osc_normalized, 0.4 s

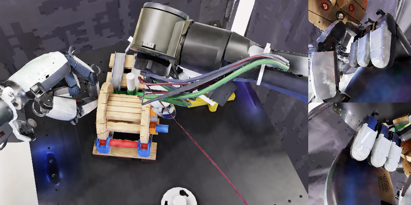R 466 -39 110, -36 36 -86, -81 34 48, 10, tips 33 87 68, 33 51 73, 25 75 6, 39 75 -6, 52 74 -22. L 515 80 125, -34 -87 -36, 93 -36 -1, 0, tips 23 -80 64, 23 -53 66, 23 -72 9, 39 -70 -3, 56 -67 -12. Camera 171 74 698, 47 -14 -87, -29 -96 0

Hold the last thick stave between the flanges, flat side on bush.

[0.022, 0.051, -0.005, -0.121, -0.284, -0.023, 1.00, 0.000, 0.000, 0.000, 0.000, 0.000, 0.000, 0.000, 0.000, 0.000, 0.000, 0.000, 0.000, 0.000, 0.000, 0.000, -0.001, -0.011, -0.004, 0.001, 0.001, -0.001, 1.00, 0.000, 0.000, 0.000, 0.000, 0.000, 0.000, 0.000, 0.000, 0.000, 0.000, 0.000, 0.000, 0.000, 0.000, 0.000]
